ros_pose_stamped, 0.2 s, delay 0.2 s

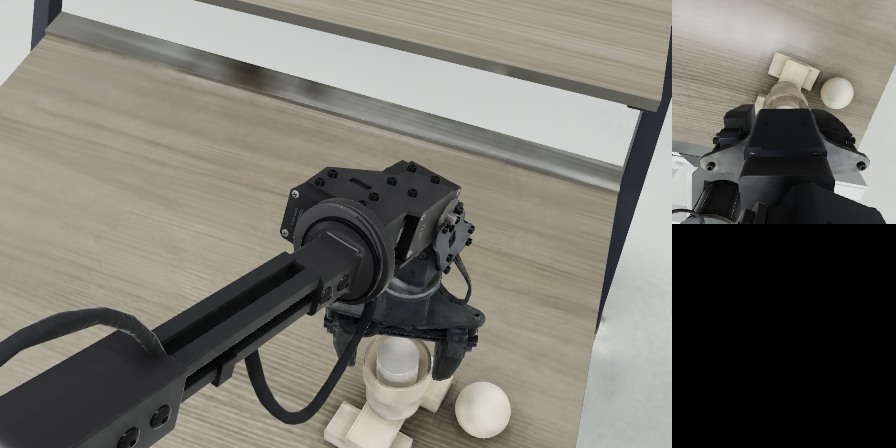R 242 -60 100, -1 0 -100, 25 -97 0, 55. Camera -20 -124 593, 56 23 -80, 38 -92 0
pose: {position: {x: 0.2420, y: -0.0598, z: 0.0995}, orientation: {x: -0.992, y: -0.124, z: 0.005, w: 0.001}}
gripper: {position: 0.0553}

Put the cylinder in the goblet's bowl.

pose: {position: {x: 0.2428, y: -0.0602, z: 0.1488}, orientation: {x: -0.992, y: -0.124, z: -0.006, w: -0.003}}
gripper: {position: 0.0557}
